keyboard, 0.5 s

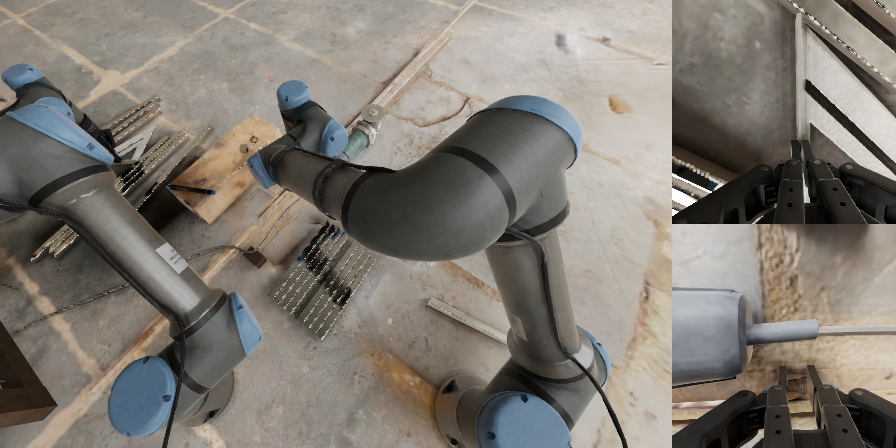R -117 719 540, 0 100 0, -64 0 -77, 19. L -794 708 630, 0 100 0, -1 0 100, 3. Camera 734, -4 89 45, 100 5 0

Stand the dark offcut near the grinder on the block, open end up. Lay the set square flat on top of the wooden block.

R> a4 r47 w5 x19 L> d7 r44 s3 x3
